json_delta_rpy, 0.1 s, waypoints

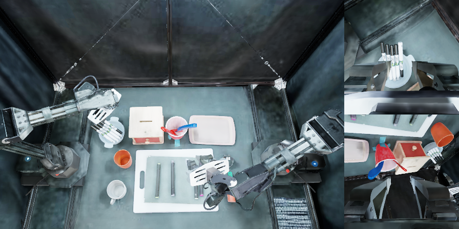R -39 -78 252, 53 44 -72, -34 89 30, 29. L 178 277 192, 25 38 -89, 84 -55 1, 35. Camera -239 -4 1061, 42 -1 -91, -1 -100 0

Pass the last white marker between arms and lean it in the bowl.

{"done": true}
